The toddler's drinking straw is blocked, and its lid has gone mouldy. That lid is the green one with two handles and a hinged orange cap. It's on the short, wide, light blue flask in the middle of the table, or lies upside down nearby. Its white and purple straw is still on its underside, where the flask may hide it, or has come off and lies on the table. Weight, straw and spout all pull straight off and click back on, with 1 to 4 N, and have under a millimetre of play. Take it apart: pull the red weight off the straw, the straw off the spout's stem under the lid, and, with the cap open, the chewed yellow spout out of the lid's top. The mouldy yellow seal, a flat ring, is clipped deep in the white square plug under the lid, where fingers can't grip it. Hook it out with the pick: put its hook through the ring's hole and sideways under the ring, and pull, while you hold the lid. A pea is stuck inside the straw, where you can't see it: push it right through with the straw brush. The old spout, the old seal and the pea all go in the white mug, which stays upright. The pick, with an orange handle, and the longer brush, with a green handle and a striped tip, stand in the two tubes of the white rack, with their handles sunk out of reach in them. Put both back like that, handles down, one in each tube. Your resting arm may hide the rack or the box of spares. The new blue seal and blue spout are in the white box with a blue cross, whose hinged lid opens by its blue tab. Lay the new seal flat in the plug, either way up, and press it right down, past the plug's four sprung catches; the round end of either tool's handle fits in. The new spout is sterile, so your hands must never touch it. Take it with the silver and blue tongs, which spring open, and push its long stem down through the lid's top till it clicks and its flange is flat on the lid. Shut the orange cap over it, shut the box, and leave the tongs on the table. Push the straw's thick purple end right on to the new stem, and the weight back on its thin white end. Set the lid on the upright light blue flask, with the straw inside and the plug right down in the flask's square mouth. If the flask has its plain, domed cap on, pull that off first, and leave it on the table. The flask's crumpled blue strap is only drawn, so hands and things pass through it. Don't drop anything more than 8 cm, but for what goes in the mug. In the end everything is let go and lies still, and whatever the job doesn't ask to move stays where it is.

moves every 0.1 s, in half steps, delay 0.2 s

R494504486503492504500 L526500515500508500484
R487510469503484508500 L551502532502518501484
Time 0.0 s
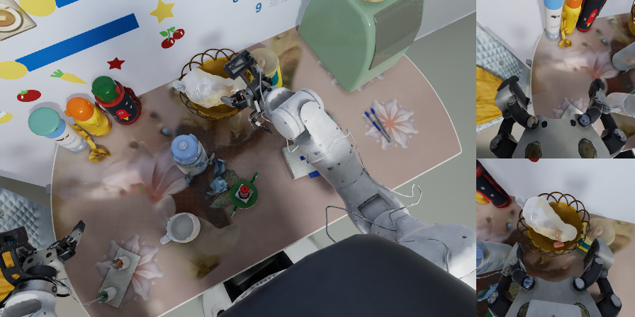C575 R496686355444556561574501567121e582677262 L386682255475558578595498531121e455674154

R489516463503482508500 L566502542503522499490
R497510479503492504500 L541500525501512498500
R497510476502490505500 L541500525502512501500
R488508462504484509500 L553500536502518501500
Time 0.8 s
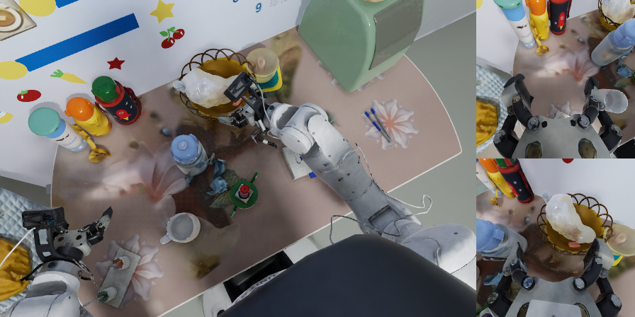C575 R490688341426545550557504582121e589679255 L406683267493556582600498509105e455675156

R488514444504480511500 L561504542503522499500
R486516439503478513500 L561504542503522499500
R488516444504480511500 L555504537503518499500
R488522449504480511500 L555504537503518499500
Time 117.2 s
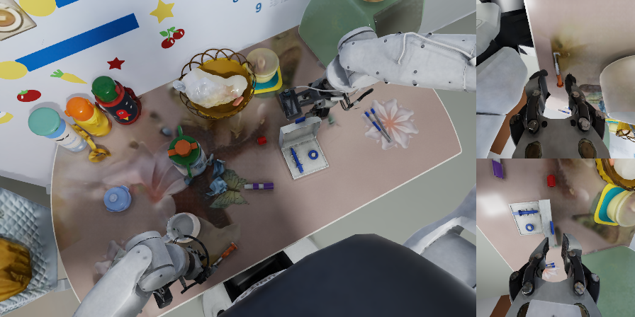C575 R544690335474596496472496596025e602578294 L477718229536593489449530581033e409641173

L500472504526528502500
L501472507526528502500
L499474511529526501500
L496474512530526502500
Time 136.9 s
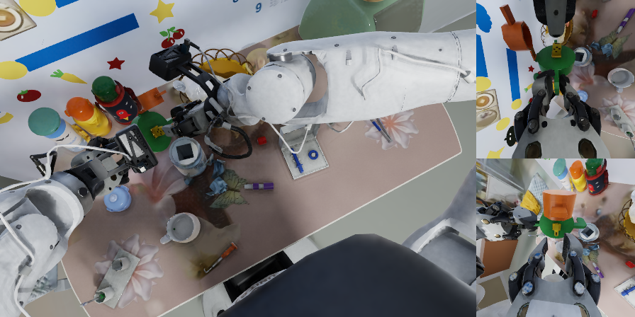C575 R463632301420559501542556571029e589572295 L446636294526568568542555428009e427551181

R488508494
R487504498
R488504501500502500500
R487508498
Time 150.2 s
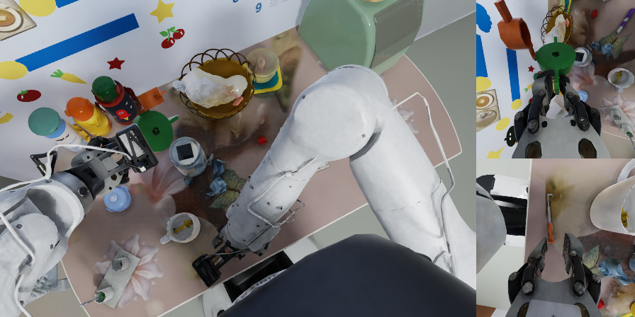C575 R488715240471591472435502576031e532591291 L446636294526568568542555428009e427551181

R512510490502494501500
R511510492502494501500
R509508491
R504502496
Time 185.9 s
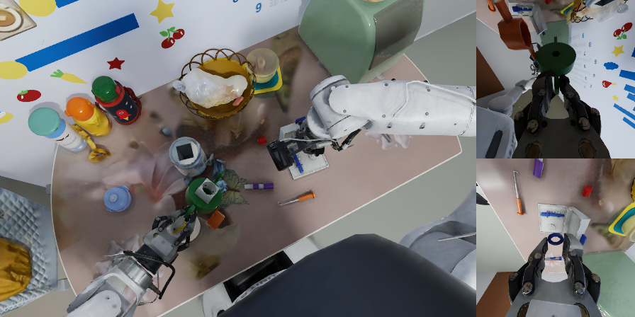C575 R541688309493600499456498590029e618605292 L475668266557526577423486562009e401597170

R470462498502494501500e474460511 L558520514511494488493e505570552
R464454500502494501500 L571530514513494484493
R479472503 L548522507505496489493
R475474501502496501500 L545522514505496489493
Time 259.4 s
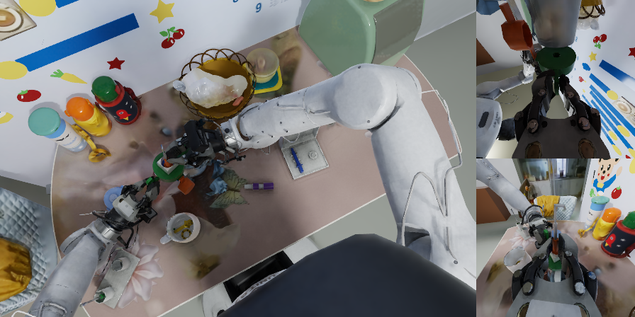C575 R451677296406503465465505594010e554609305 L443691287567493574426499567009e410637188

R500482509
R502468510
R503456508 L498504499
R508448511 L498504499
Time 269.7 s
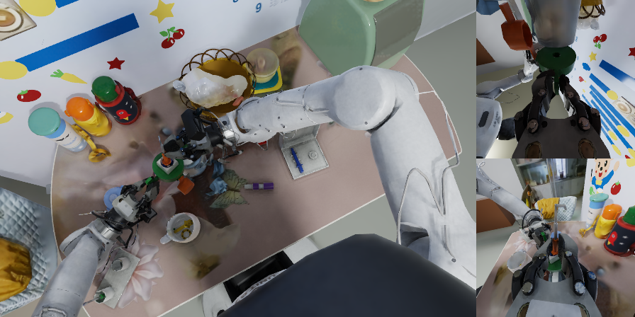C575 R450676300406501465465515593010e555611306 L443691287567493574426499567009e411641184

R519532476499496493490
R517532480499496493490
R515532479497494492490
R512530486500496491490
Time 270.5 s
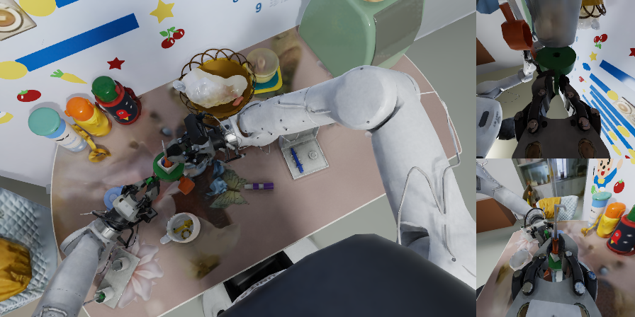C575 R451677298407501464465515592010e556611306 L444691287567493574426499567009e411641185

R510524494501498494490
R505512498501498494490
R503500504501498494490
R503484508
R502472510
R502456510
R505450507
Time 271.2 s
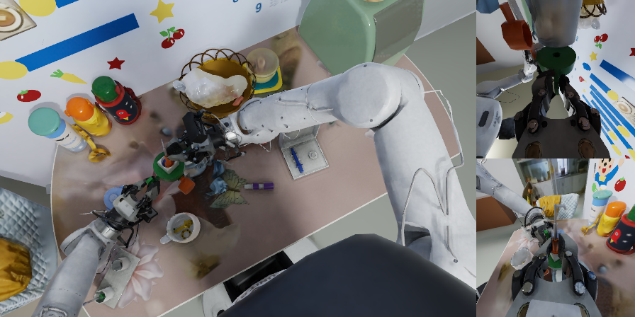C575 R452675299407504464465515592010e556609306 L444691287567493574426500567009e411641185

R521456508502500492490
R534468508505498487490
R554488509511498479490
R567506509514498471490
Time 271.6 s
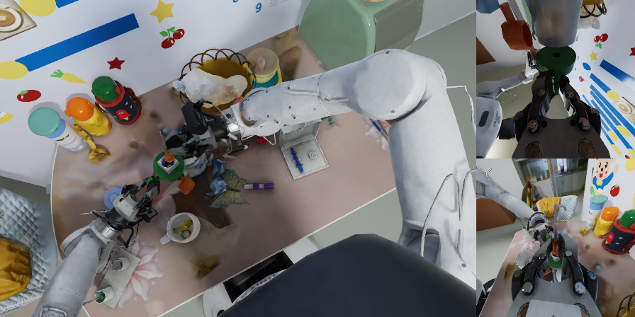C575 R454667300407508464465516592010e561601306 L444691287567493574426500567009e411641185

R545506505509498482490e538466497
R543510504507498481490e534472495
R555524501512498472490
R546516503510498480490
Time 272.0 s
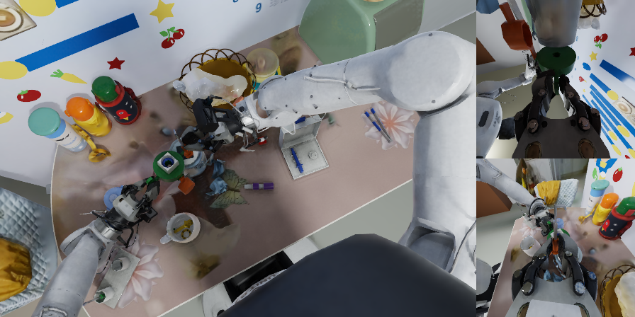C575 R465669302410525464466514593010e568591305 L444691287567493574426500567009e411641185

R546518503509498478490
R558534500513498471490
R540522500508498479490
R539526498509498478490
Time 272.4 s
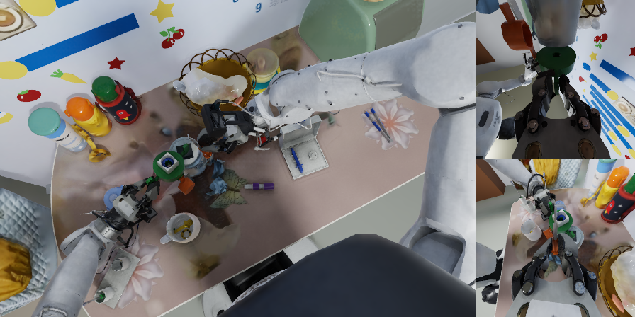C575 R475674303417543465468513594010e572584303 L444691287567493574426500567009e411641185

R551540497514498469490
R536528496509498478490
R533530497509498478490
R546546498514498469490
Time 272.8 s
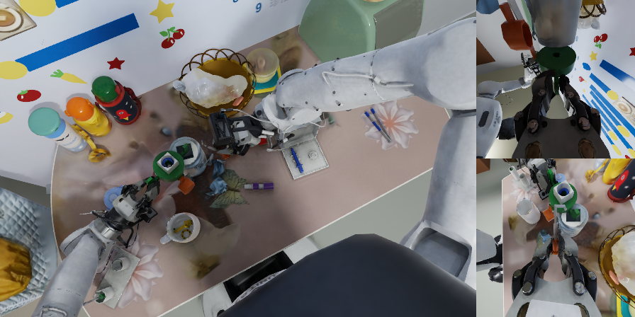C575 R484680303426560469469511594010e571578300 L444691287567493574426499567009e411641185

R533532497509498478490e492488494
R529530497509498478490e488492494
R535544498513498471490
R539552493514496464490
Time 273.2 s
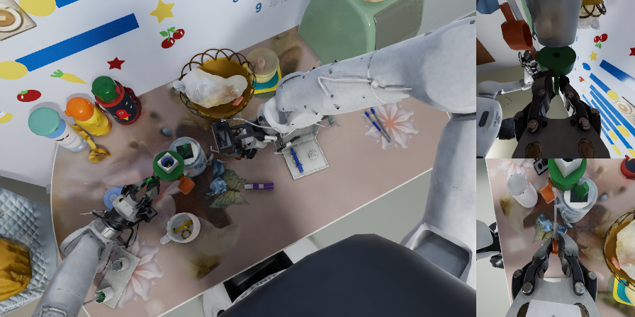C575 R491688303438574473471510595010e568575298 L443691287567493574426499567009e411641185

R540554496515496463490
R538556497515498463490
R536556496515498463490
R533554497514496464490
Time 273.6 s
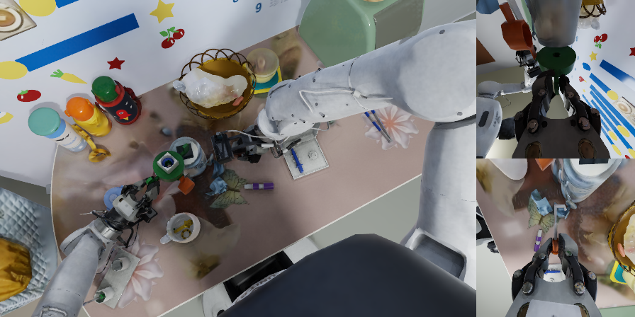C575 R498698303458589482472506596010e559573295 L443691287567493574426499567009e411641185

R528550498514496464490
R524550501515498463490
R521548499515498463490e437536488
R521548499512496463490e442542491
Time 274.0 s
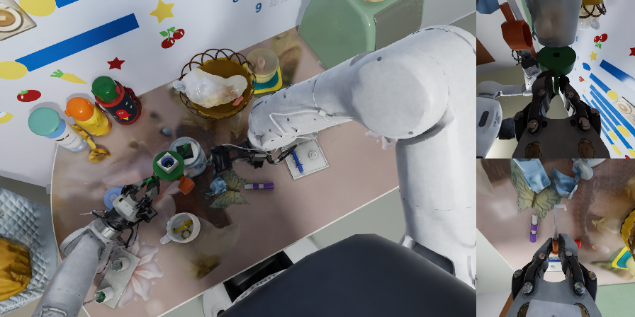C575 R505709304483598492473504596010e546576292 L443691287567493574426499567009e411641185

R518548500511498465490
R511546501510498471490
R506540496507498481490
R506534496505498487490
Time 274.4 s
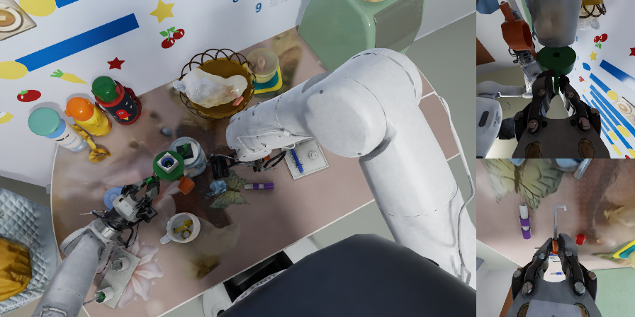C575 R510718305509600501473501596010e535583290 L443691287567493574426499567009e411641185

R505528498502498492490
R503524499
R503518499e504520511
R503516499500500496490e505520512
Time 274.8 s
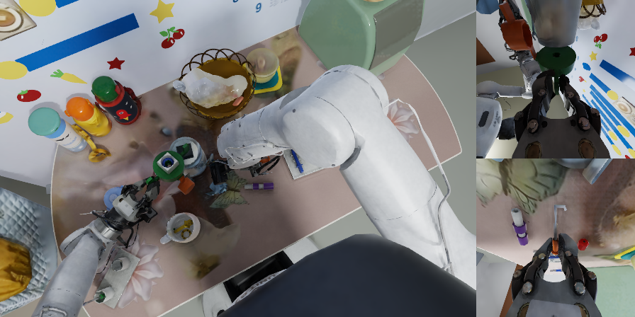C575 R510724305516599504472500596010e529590289 L443691287567493574426499567009e411641185

R502514496
R498514495
R499514497
R501510498
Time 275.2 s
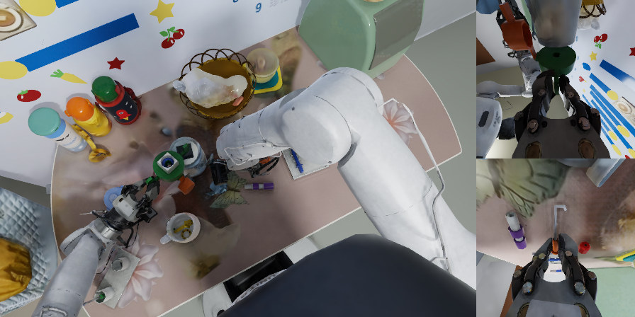C575 R511727305518598505473501596010e529593290 L443691287567493574426499567009e411641185

R501506498500498500518
R501504498500498500518
R501502498500500500515
hold
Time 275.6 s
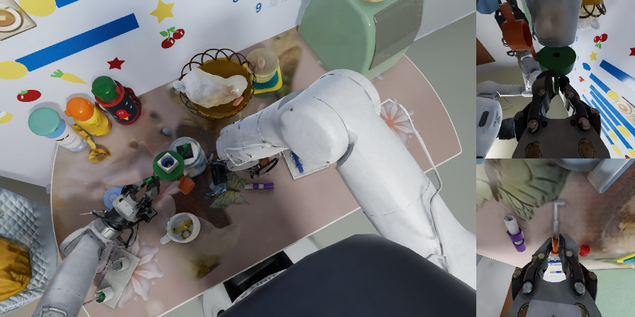C575 R511728305518598505473500596018e529595290 L443691287567493574426499567009e411641185

R504502497
R504502497
R504502497
hold
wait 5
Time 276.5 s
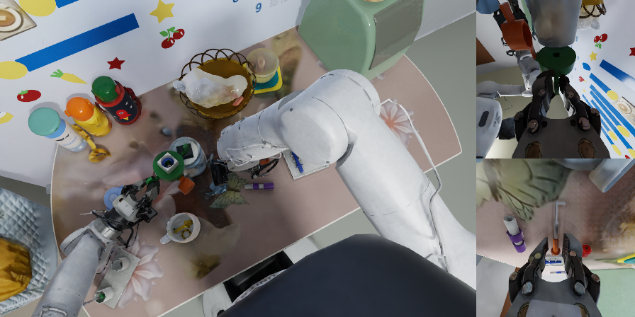C575 R511729305518598505473500596027e530594291 L443691287567493574426499567009e411641185

R500494500495500513500
R502488501492500529500
R507486508492502534500
R508490506490502533500
R506496505490502533500
R508498506492504534500
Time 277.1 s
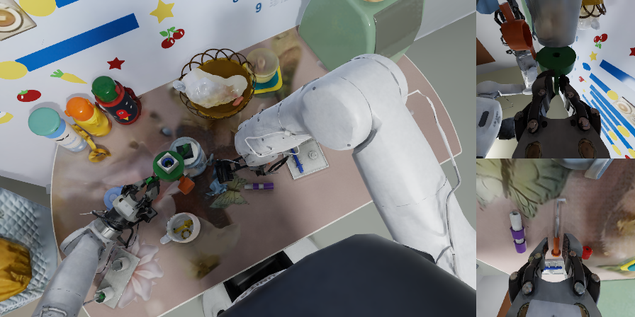C575 R511727305498600499472501596027e538591295 L443691287567493574426499567009e411641185

R509500505493504532500
R507500504491504531500
R505502503492502525500e561518526
R507506504495502520500e552522522
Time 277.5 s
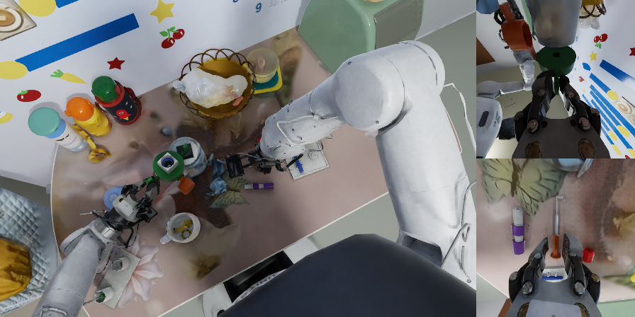C575 R511727305473596493473500596027e549591301 L443691287567493574426499567009e411641185

R502508501495502513500
R501510503497502505500
R501506503499502502472
R499502502502500501472
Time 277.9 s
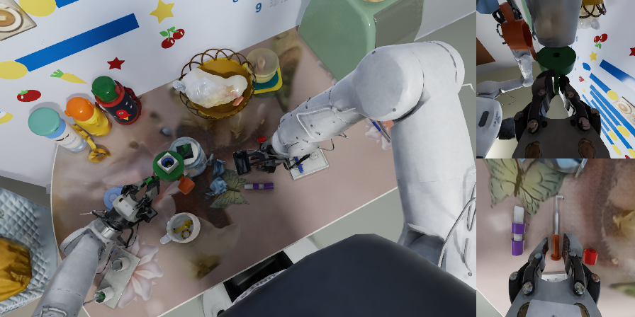C575 R512728305462592489473500596027e558594304 L443691287567493574426499567009e411641185

R499500502502500501484
R500500500500500500489
R500500500500500500489
R500500500500500500489
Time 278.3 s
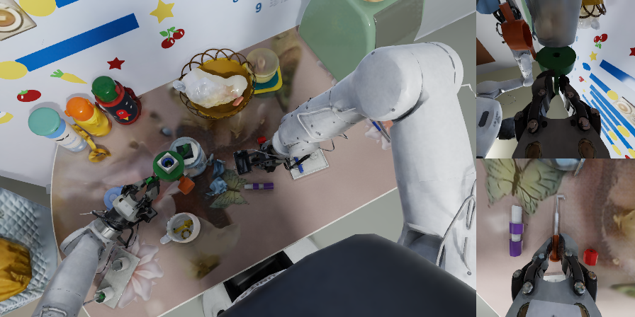C575 R512729306461592490474500596011e558594304 L443691287567493574426499567009e411641185

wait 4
R499470502
R497442501497502501490
R493430505495508502490
R493436505491512500490
R489446504484520501490
R486452502479526501490e537482498
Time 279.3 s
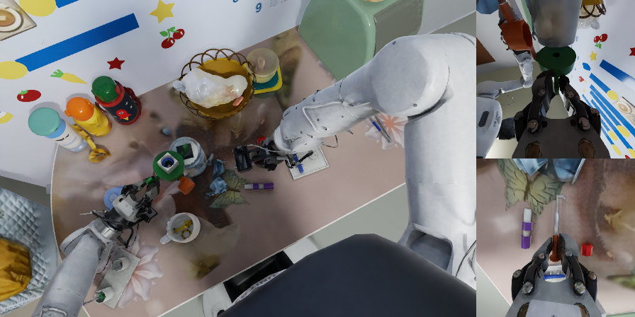C575 R512719305461591487477504597011e561587303 L443691287567493574426499567009e411641185

R484456501476528499490e536488500
R479456503475528501490
R479458505477528502490
R482458504477530502490
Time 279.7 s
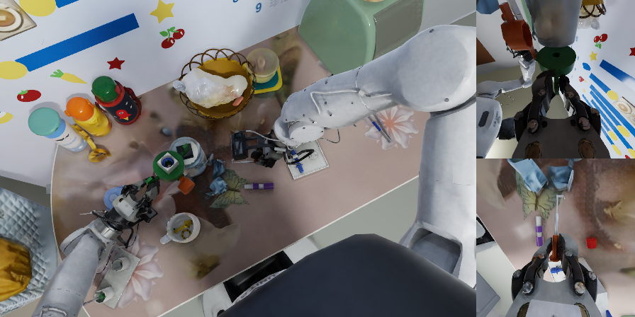C575 R510710303460589478495522598011e567583302 L443691287567493574426499567009e411641185

R480460503477530502490
R480462503475530501490
R480464503475530501490
R480464503477530502490
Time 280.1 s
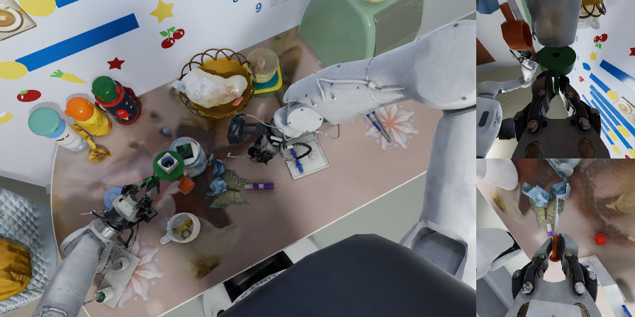C575 R507703303454584471516540590011e571581302 L443691287567493574426499567009e411641185

R481462502477528502490
R481462502477528502490
R480464503476530503490e531504500
R479468503476530503490e535508502
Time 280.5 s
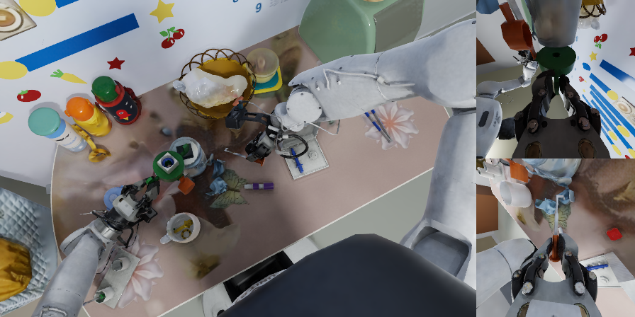C575 R504696302448579467535555576011e575581302 L443691287567493574426499567009e411641185

R479468503476530503490
R479468501476530503490
R480468499476530503490
R480468499476530503490
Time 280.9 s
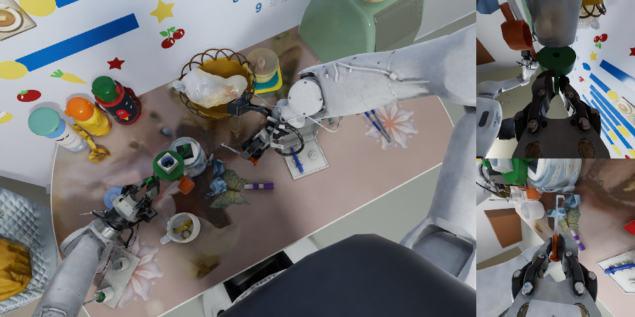C575 R501690302439571465548568555011e580582302 L443691287567493574426499567009e411641185

R479468498476530503490
R479468498476528503490
R479470498476528503490
R478470500475530505490
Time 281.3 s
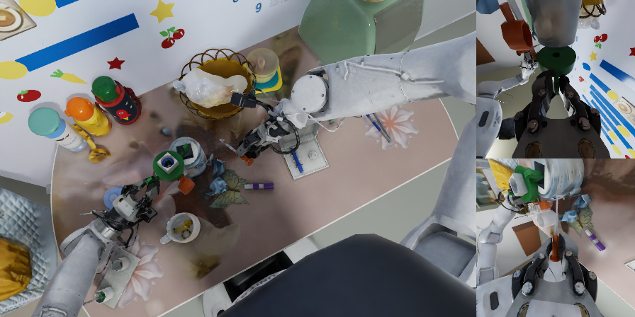C575 R497685302431564468557577530011e586583301 L443691287567493574426499567009e411641185

R478470500475530505490e534518499
R478472500475528505490
R485480499485516503490
R494494499495504502490
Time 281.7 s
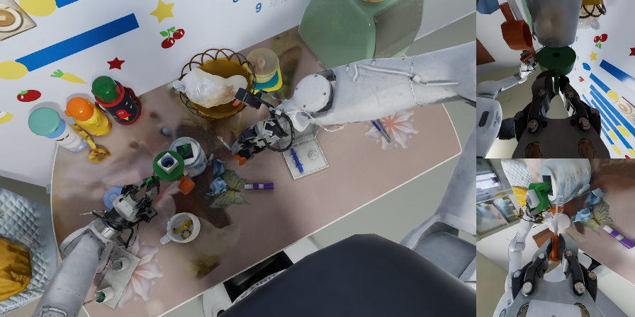C575 R493680302423557472559581503011e591585301 L443691287567493574426499567009e411641185

R497496501
R497498501
hold
hold
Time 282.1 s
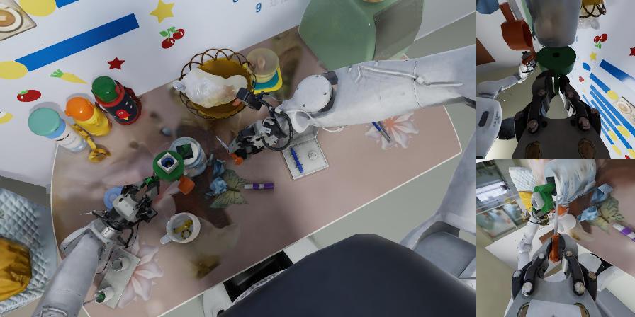C575 R492678302421555473558581496011e593586301 L443691287567493574426499567009e411641185

R498496504
R498496504
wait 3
R491488500490514502490
R482480500479526503490
R478476495475528505490
R475478496475526505490
R476480495473526504490
R478480495473528504490
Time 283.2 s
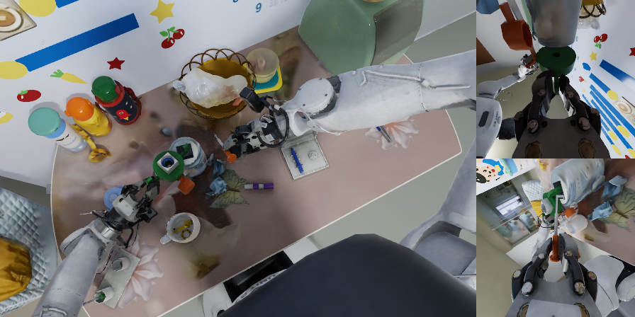C575 R488674302415549480553581475011e595588301 L443691287567493574426499567009e411641185

R479482494472528506490
R477482493472526506490
R474484494471526503490
R471482494470526505490
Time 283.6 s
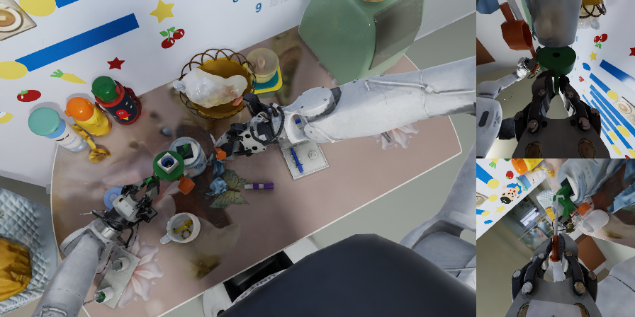C575 R483670303410543489542575449011e598591301 L443691287567493574426499567009e411641185

R471482494470524505490e504526504
R471486494470524505490e504526506
R471484494470524507490
R472486493470524505490
